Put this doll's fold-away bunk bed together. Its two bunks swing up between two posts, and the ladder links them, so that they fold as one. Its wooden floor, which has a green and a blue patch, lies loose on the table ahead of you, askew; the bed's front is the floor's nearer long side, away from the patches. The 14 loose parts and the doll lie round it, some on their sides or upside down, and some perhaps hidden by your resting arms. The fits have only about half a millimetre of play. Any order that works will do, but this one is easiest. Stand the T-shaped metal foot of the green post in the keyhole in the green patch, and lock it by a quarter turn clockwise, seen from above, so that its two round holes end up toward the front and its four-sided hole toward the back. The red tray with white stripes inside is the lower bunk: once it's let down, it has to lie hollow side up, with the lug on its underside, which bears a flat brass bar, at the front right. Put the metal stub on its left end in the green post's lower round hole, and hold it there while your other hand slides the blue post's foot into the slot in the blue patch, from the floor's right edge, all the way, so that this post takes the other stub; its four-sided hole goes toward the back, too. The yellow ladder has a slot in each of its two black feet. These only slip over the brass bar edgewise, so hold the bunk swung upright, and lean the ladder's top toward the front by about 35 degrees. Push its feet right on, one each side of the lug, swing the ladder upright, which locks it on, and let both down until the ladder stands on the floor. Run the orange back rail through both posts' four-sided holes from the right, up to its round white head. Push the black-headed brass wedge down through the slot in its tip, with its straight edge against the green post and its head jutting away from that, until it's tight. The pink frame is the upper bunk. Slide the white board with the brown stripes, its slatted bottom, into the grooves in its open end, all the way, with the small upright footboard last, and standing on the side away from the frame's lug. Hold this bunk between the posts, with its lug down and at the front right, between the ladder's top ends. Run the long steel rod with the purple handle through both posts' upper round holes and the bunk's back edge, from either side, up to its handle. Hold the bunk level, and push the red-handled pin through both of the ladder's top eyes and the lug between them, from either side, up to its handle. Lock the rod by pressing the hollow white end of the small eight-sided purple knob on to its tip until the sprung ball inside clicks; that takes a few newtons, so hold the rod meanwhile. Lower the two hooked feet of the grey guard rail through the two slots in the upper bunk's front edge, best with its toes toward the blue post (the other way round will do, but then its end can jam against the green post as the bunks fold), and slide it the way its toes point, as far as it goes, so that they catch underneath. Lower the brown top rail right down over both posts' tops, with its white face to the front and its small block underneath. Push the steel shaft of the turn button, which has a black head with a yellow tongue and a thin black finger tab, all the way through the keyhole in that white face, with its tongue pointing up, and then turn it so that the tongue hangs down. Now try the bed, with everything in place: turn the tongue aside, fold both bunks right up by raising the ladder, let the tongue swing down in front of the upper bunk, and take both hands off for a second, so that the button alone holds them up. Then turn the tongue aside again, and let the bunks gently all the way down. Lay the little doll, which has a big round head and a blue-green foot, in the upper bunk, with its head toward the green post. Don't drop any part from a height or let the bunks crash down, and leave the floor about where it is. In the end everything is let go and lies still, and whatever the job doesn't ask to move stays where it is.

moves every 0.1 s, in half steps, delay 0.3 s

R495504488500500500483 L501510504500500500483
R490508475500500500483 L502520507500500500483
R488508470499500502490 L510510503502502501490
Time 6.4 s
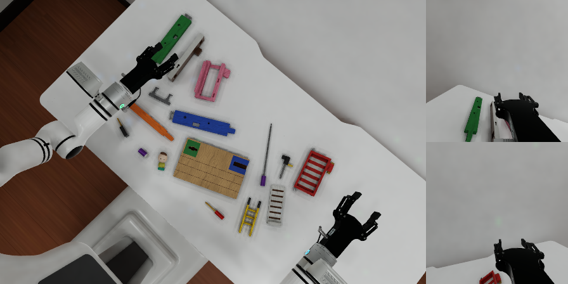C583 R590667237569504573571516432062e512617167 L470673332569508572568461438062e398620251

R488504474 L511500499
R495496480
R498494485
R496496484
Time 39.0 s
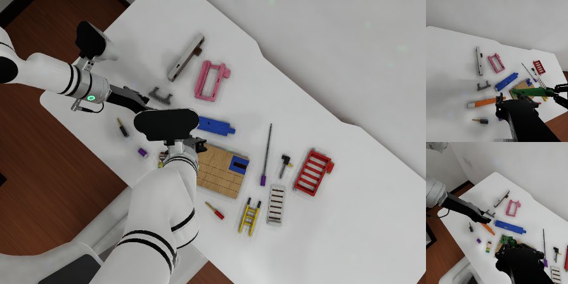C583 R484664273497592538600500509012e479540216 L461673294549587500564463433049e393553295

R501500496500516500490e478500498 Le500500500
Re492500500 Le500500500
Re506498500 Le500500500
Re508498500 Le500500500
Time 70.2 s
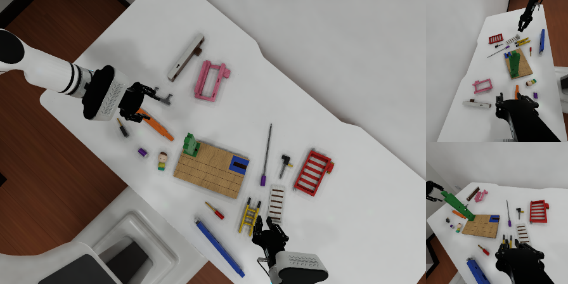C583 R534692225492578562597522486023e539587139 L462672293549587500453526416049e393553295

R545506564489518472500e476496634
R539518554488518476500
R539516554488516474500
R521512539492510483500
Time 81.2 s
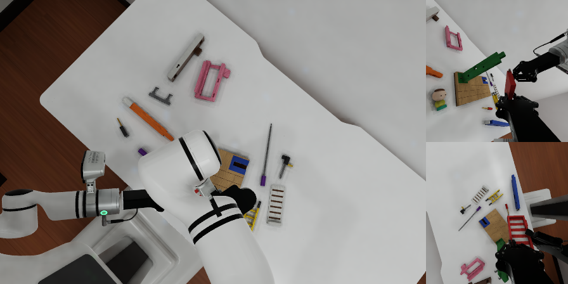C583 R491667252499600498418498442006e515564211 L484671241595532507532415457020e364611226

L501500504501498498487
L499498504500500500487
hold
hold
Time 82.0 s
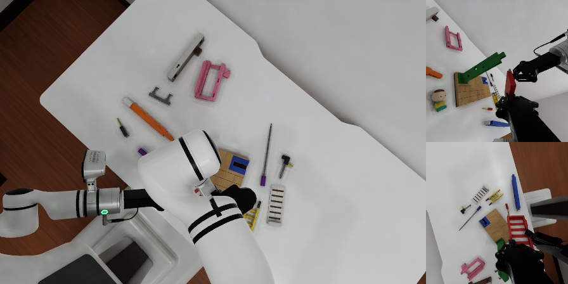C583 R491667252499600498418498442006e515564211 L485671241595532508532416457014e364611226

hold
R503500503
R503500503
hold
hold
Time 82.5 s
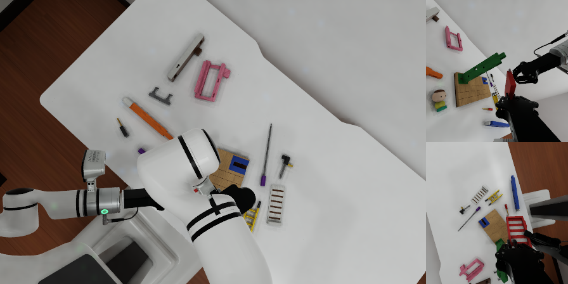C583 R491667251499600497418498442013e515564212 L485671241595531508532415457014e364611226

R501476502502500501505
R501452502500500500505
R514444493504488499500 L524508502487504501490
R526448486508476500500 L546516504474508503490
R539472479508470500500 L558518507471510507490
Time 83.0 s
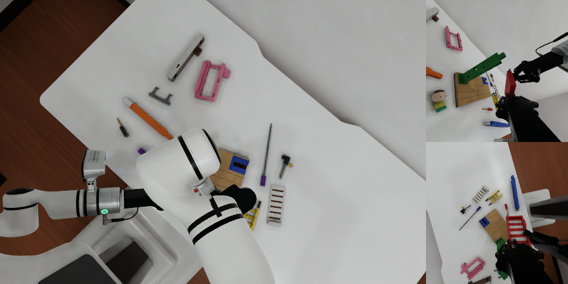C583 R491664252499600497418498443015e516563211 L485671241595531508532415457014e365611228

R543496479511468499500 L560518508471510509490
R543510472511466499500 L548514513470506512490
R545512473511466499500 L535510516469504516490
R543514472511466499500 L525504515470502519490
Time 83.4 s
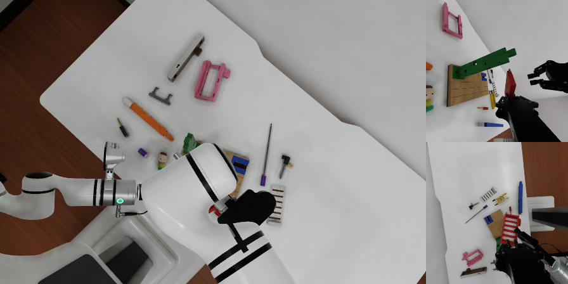C583 R495656249499600503431502428017e524556206 L494674242594535497533409473014e371614241

R543514472511466497500 L520502518474500520490
R543514470509468496500 L516502519474496520490
R541514472509468496500 L511502520473496522490
R541516472512468495500 L508500517475494524490
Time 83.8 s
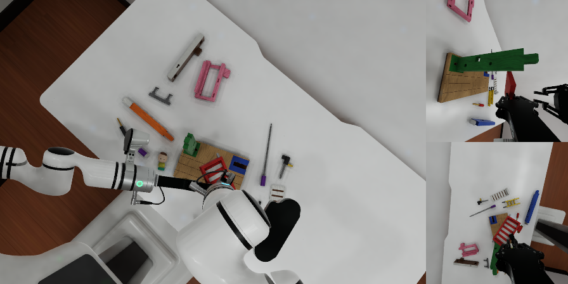C583 R503659245498599512453509412017e534556196 L501675245589543487543410496014e380612260

R541516470512468495500 L509498521479492525490
R542516468510468492500 L507502519479490525490
R543514470510468492500 L507502521479486523490
R539514471510466492500 L505504518482482522490
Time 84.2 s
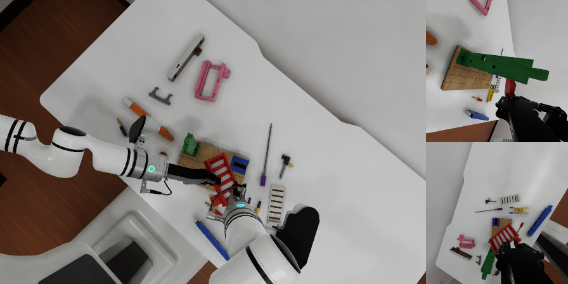C583 R511662240497598520478519404017e541557185 L503675248582554481557420518014e388605274

R541516470510468492500 L504506516482478522490
R539516469510470492500 L505508514485472519490
R543516470511470491500 L504508509488470515490
R541516470511468489500 L499516502488466513490e502540463
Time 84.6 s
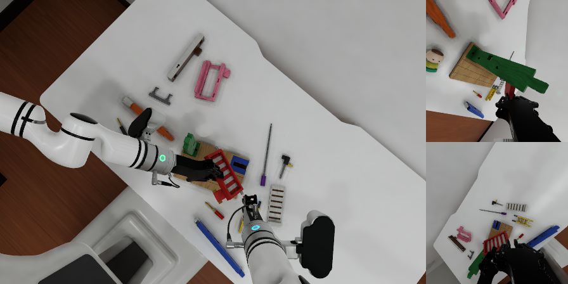C583 R519664235497596528506528404017e546557174 L504676252574564481566435537014e396599281

R540516467511470489500 L499516502489464509490e502546453
R539514469511470489500 L502514501495466505490
R539514469511470489500 L498518499495462505490
R543516470511472489500 L497520497493462502490
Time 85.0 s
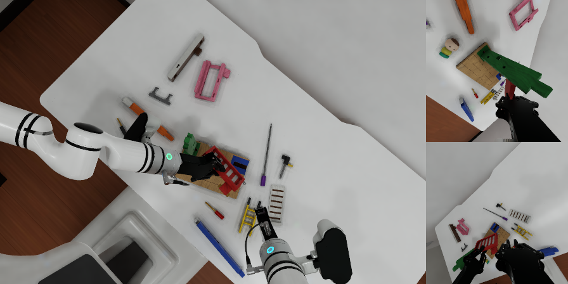C583 R527667230496593535532535412017e548556163 L505678255570571492561445558014e397606275

R541516470511474489500 L499518498492464498490
R526508482506486493500 L497514495494478498490
R523506485504488493500 L494518498496480501490e505514468
R522506487506482491500 L495522505496476499490e506512471
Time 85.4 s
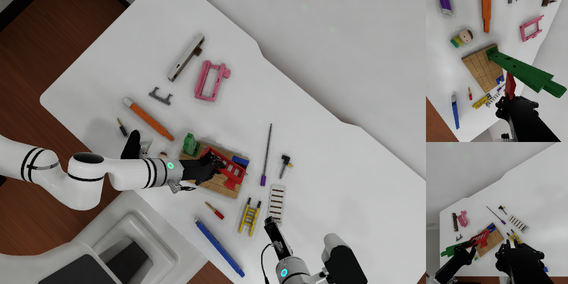C583 R535670225495590543555538426017e549555155 L505681257569571509544448573014e396616261

R523508483506484491500 L493524502498482499490
R517504492505492495500e500500494 L496516499498488501490
R510504492503494497500 L497514497498494501490
R509506490501494496500 L494516500e501496513
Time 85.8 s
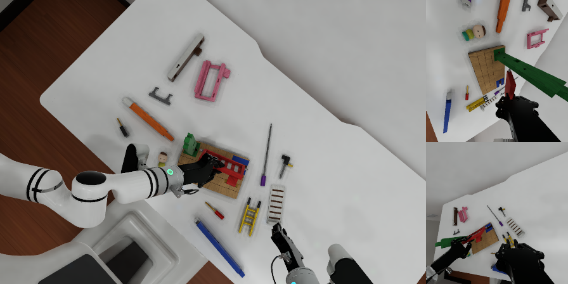C583 R539672221494588546566538435017e548554153 L505684257568571518532449580014e396620252

R510504492501494496500 L491518504e501494521
R511504491501494496500 L492516506
R510504492501494496500 L495516505
R507502496 L494512500
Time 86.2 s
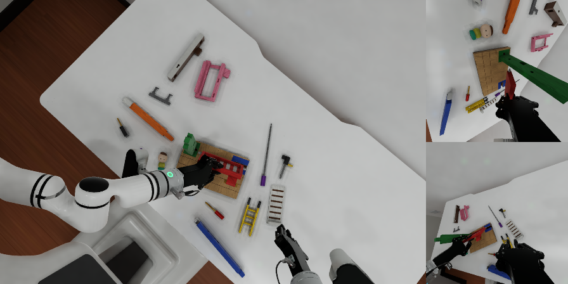C583 R541672220494587549571538440017e548554152 L504687257567571520528451582014e396620250

R505502497 L494508500
Re500504494 L496504499e503496513
Re500506492 L496504501e503496513
L496502505
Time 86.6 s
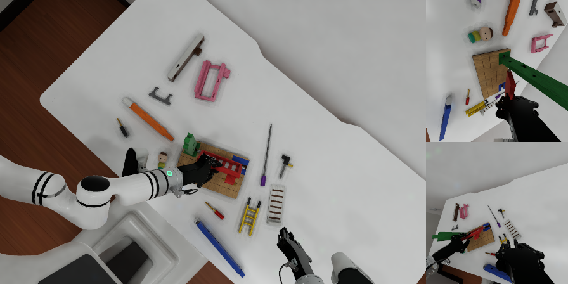C583 R543673219494587549573537443017e548553153 L504689257567571520529450581014e396620252

L497502503
L498504501
hold
hold
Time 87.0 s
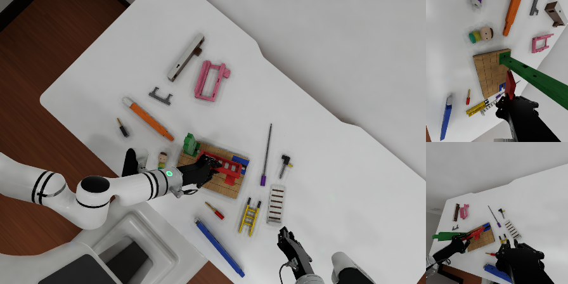C583 R543673219494587549574537443017e548553153 L503689257567571520529450581014e397620253

hold
hold
hold
hold
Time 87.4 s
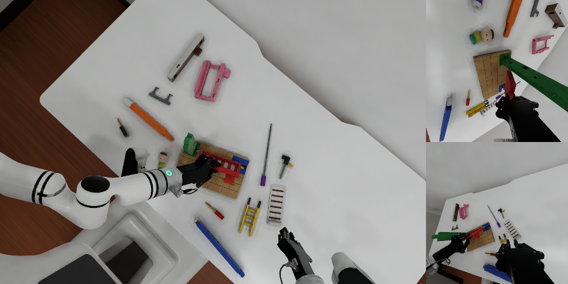C583 R543673219495587549573537443017e548553153 L503689258567571520529450582014e396620253

hold
L498500501
L495500503
L493498504
L491500504501498498490
L491502502
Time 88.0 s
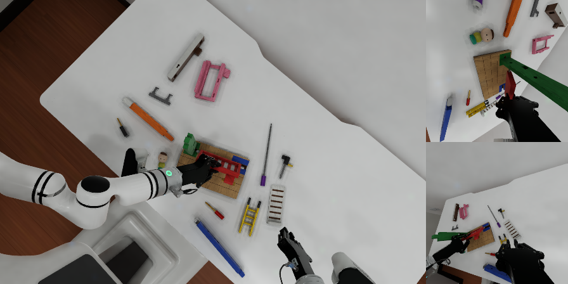C583 R543673219495587549573537443017e548553153 L503689258567571520529450582014e396620253

L492502500e502492521
Le506492524
L500498508
L501500504
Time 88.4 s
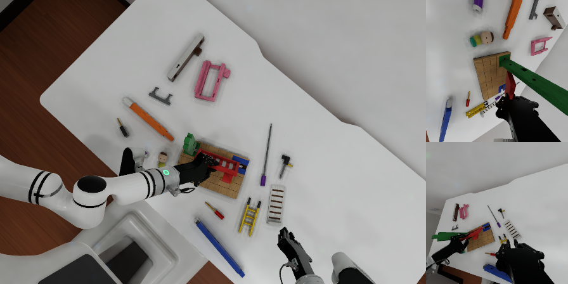C583 R543673219495587549573537443017e548553153 L501689258567571521527450582014e395619253

hold
hold
hold
hold
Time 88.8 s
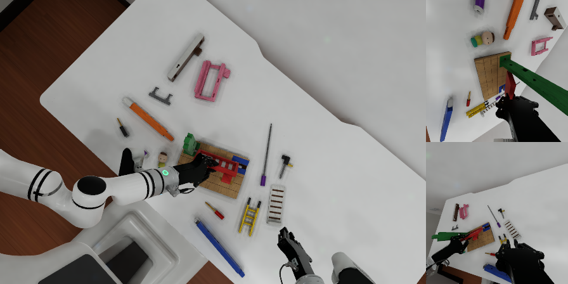C583 R543673219495587549573537443017e548553153 L501689258567571521528449582014e396618256

hold
L498500501
hold
L496500501
L496500501e502494515
L496500501e504492518
L497498503
L496500501
L494500500
L494500500
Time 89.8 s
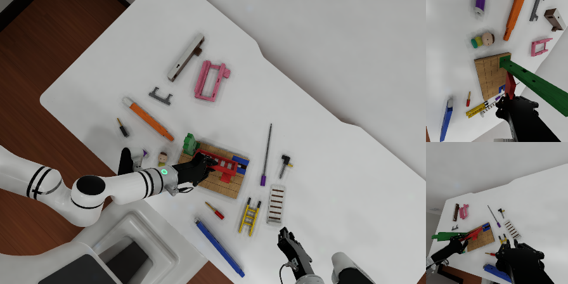C583 R543673219495587549573537443017e548553153 L501689259567571521527450582014e396618258

L494502500
L491502502
L489502501e498492516
L491502502e500492516
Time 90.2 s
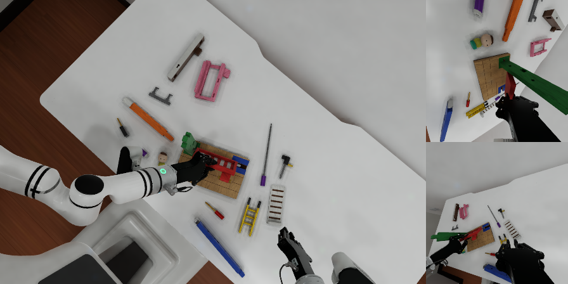C583 R543673219495587549573537443017e548553153 L500689259568571521528449582014e395617258

L493502502
L496500501
hold
hold
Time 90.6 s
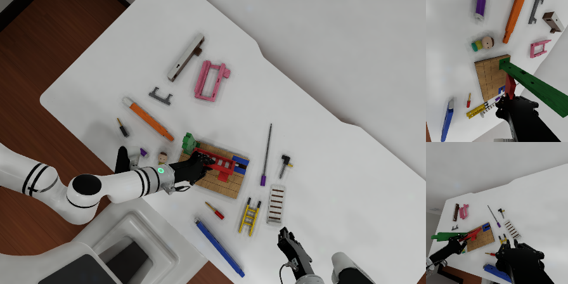C583 R543673219495587549573537443017e548553153 L499689259568571521527449582014e395616260

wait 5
R490508491503488497500
R481514485505476495500
R474522474505470495500
R474524474506466493500
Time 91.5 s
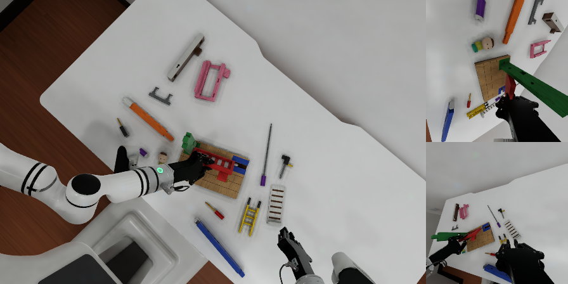C583 R543673219494587549575536445017e548554152 L498689259568571521528449582014e394616260

R471526471506468493500
R471526471506468493500
R470526473508466494500
R472526474508466494500
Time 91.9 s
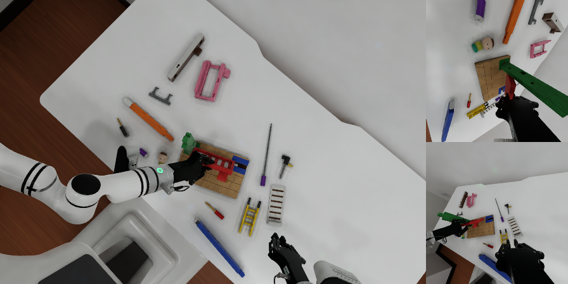C583 R538677215487585551587534465017e549558150 L498689259568571521528449582014e394616260

R471526471508468494505
R470524473510468494505
R470524473512468495505
R469524475512468493500
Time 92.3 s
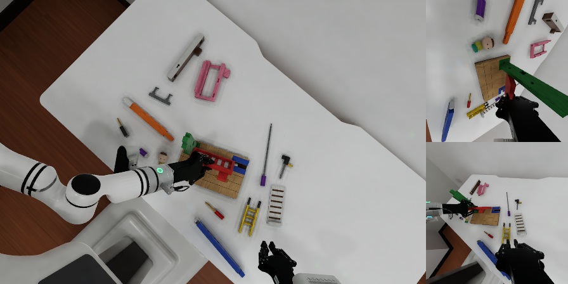C583 R533682210479583552595530491018e548563147 L498689259568571521528449582014e394616260

R469524475512468493500
R469524475512468493500
R469524475514468493500
R469524475514468493500
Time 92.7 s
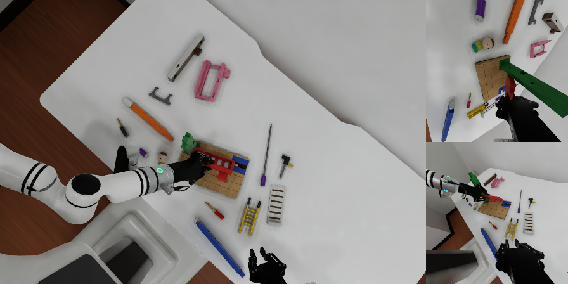C583 R527687204471580553596524517023e547570144 L498689259568571521528449582014e394616260

R469524475514470493500
R469524477516470494500e481544480
R468524475516470494500e478548482
R466528472516470494500
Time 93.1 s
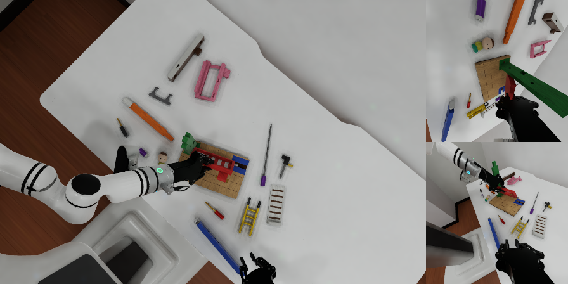C583 R521692199463576553590515542023e545577141 L498689259568571521528449582014e394616260

R469528485514478495505
R472524497509486498505
R475520501506488500500
R483516502507490498500
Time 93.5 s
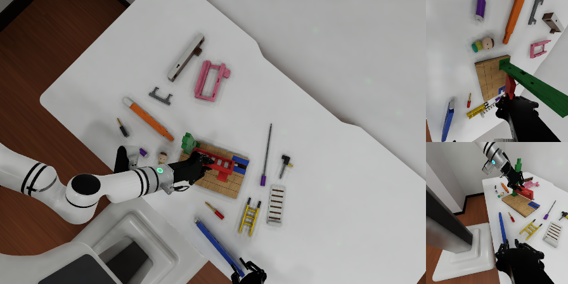C583 R516697194455573552579504562024e541586139 L498689259568571521528449582014e394616260

R486512505
R488510505
R492510508
R494510509
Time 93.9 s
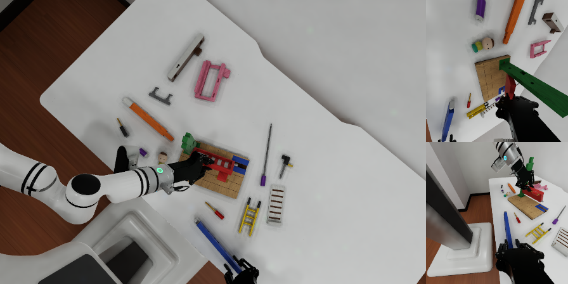C583 R512701194452571552574500568027e538592140 L498689259568571521528449582014e394616260

R494510509
R494506507
R497502503
hold
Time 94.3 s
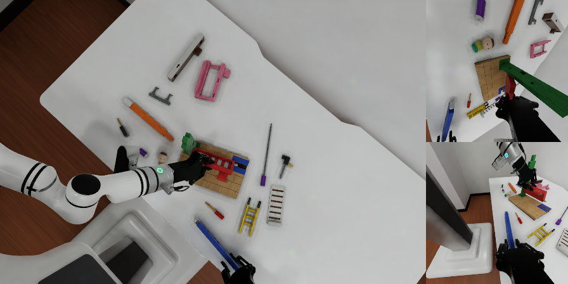C583 R510703195452571552573500568027e537594141 L498689259568571521528449582014e394616260

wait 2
R495506509
R490512514
R492508512
R493508511500502500495
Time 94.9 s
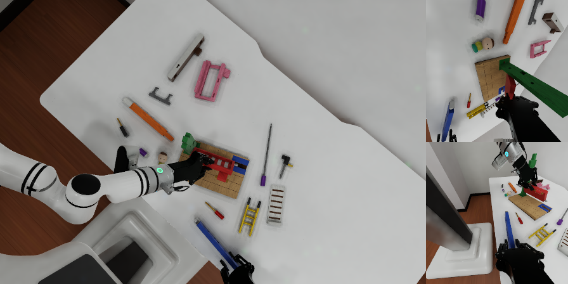C583 R509704196452571552573500568027e537595142 L498689259568571521528449582014e394616260

R495510509500502500495
R492510508
R492510508
R492510508
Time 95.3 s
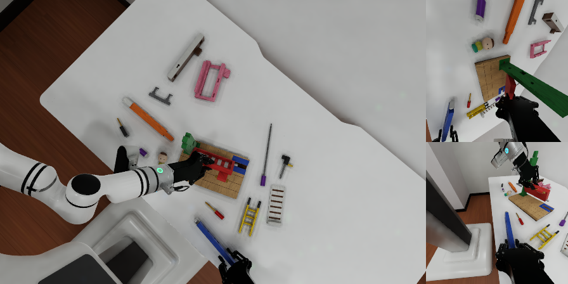C583 R508706198453571552574499568025e536597143 L498689259568571521528449582014e394616260

R496506505
R499502504
R499502502
R499502502500500500492
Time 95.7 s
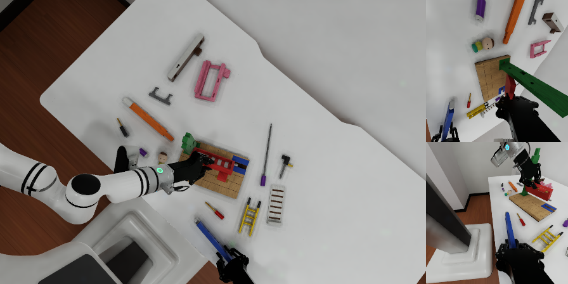C583 R506708200452570553574499567023e534599144 L498689259568571521528449582014e394616260

R499502504500500500492
R499502502500500500480
R499502502500500500484
R499500502500500500489
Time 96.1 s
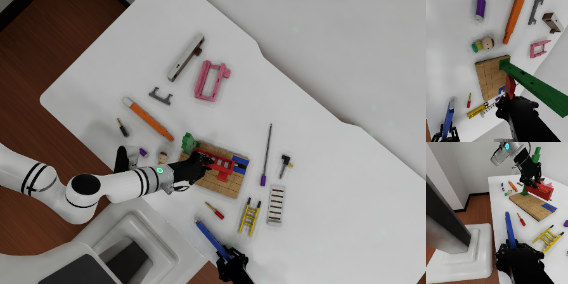C583 R506709200452571553574500567018e534600145 L498689259568571521528449582014e394616260

R499500502500500500489
R500500500498500499489
hold
hold
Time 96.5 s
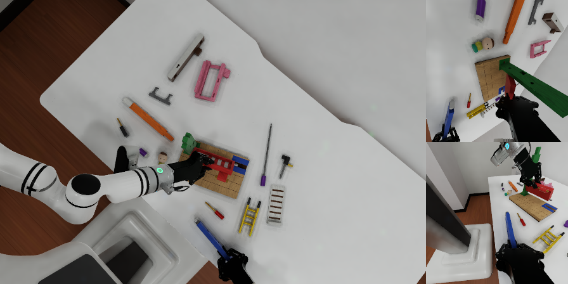C583 R506709200452570553574500567012e534600145 L498689259568571521528449582014e394616260

hold
hold
R501478498
R500454500
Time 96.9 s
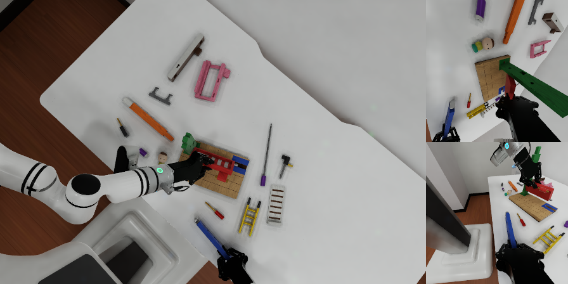C583 R506709201452571552574500567012e535599145 L498689259568571521528449582014e394616260

R508436510506494491490
R514430518513488483490
R515446527516484478490
R517466529516484473490
R514478533516482471490
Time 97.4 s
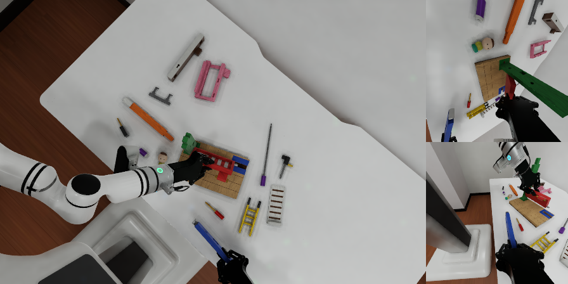C583 R506699202453571553571495570012e539591141 L498689259568571521528449582014e394616260

R514480533516482473490
R512484530516482473490
R512486532516482471490
R510486532514482473490
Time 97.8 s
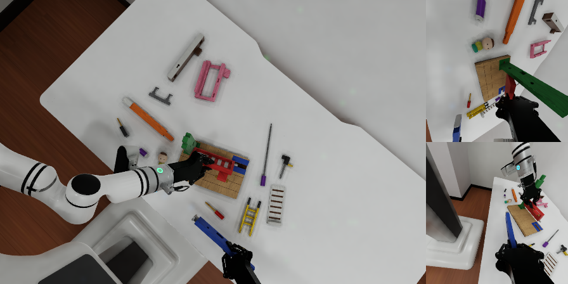C583 R509693208461573556558473577012e542584138 L498689259568571521528449582014e394616260

R510486532514482473490
R511486534514482471490
R510486532512482470490
R510484532510480472490
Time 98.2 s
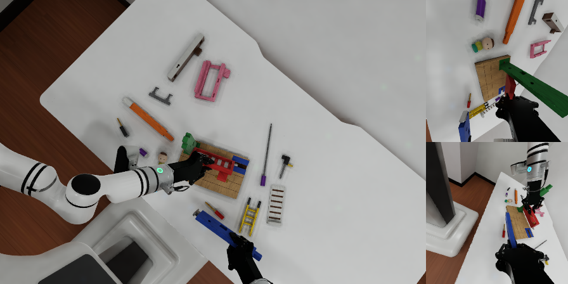C583 R512690214468575559539454580012e542583137 L498689259568571521528449582014e394616260

R511484534510480472490
R513484537510480470490
R511484536510480470490
R508484538510480470490
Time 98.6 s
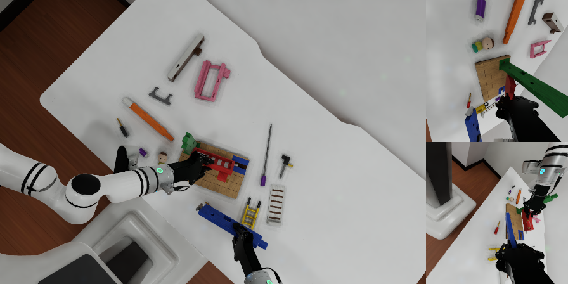C583 R515688221476576561515441579012e542583137 L498689259568571521528449582014e394616260

R509484536510480470490
R507484535508480469490
R507486535506480469490
R507484537506480469490
